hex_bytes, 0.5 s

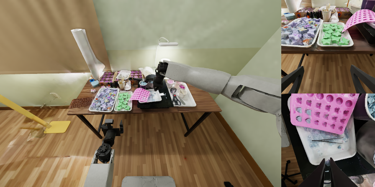R 117 508 535, -14 99 6, 10 -5 99, 10. L -186 596 297, -2 32 95, 100 0 2, 89. Camera 670, -1 72 69, 100 1 0

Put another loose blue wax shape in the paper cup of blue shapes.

8818497DA8057FA802FDD7FF7F87FC8048007FF036
